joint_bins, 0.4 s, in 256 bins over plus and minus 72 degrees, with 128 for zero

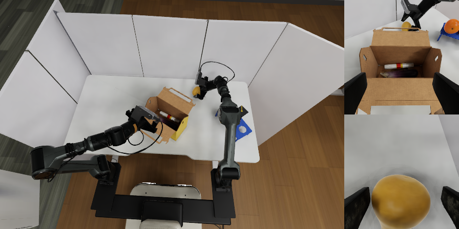R joints -1 148 -124 37 55 -97, 569 -180 44, 28 50 -82, 96 -22 20, 96. L joints -61 60 -45 45 38 -56, 224 82 305, 69 -43 -58, -53 -85 0, 89. Camera -153 -38 1067, 46 2 -89, 5 -100 1

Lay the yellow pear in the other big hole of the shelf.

128 128 127 128 128 128 247 128 128 128 128 128 128 228
